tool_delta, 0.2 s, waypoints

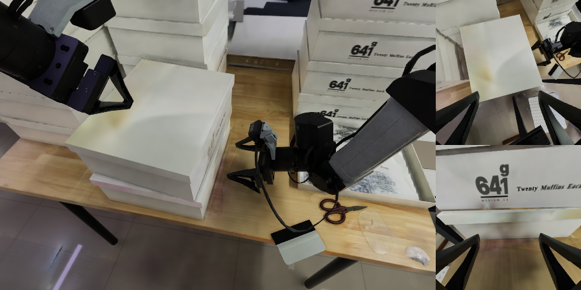R 34 465 338, -93 29 21, 24 5 97, 98. L -175 199 273, 27 85 46, 86 1 -52, 98. Camera 553, -2 77 64, 100 3 0

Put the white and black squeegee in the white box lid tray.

R514499491500503496500 L493501500500499500501
